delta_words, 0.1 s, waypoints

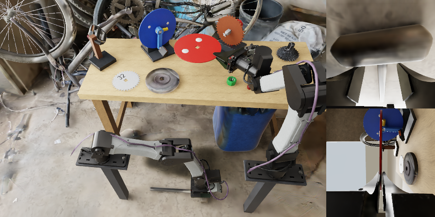R 183 646 790, -63 0 77, -1 100 -1, 4. L 90 1312 465, 9 100 -1, -9 0 -100, 64. Camera 1332, -5 78 62, 100 6 0

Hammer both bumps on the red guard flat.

R right 0 ccw 1 close 4 L right 2 down 2 tipaway 0 close 42
